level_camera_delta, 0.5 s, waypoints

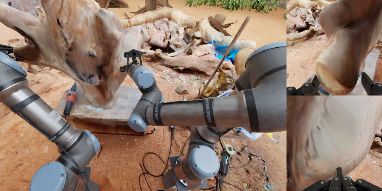R -60 438 629, -27 43 86, 95 0 30, 0. L -688 432 656, 76 50 42, 49 0 -87, 79. Camera 891, 5 74 67, 100 -6 0

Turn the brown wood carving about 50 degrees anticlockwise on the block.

R505499515500495501500 L505499471500494500499
